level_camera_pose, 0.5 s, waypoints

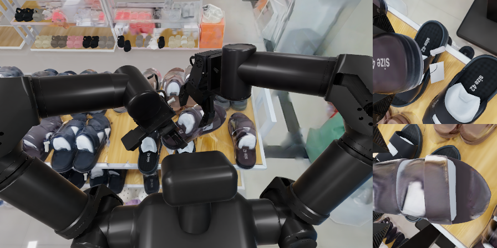R 15 622 390, -23 96 -16, 57 0 -82, 103. L -33 686 352, 26 95 18, -56 0 83, 85. Camera 845, 0 86 51, 100 0 0
R504655347477596484557500418103 L492672338526595518444500583085

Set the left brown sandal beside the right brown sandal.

L492665338526595519444499583055
